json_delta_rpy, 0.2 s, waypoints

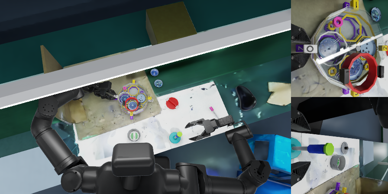R 259 -299 165, -29 83 -48, 94 33 0, 65. L 493 188 76, 0 -55 -84, -100 0 0, 22. Camera 76 -48 1329, 32 1 -95, 6 -100 1

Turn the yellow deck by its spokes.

{"right": {"position": {"x": 0.0, "y": 0.0, "z": 0.7}, "rotation": {"roll": 0.2, "pitch": -0.1, "yaw": -0.1}}, "left": {"position": {"x": -0.5, "y": 6.2, "z": 9.3}, "rotation": {"roll": 0.2, "pitch": 0.0, "yaw": 0.3}, "grip": 0.32}}
